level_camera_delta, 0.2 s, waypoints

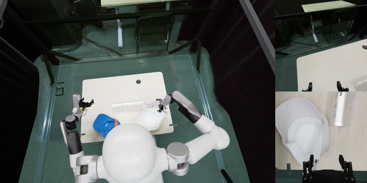R 145 1127 318, -29 96 7, -20 -13 97, 69. L -416 1086 357, 12 58 81, 99 3 -17, 69. Camera 1275, -1 93 37, 100 2 0

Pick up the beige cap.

R522512464495476509497
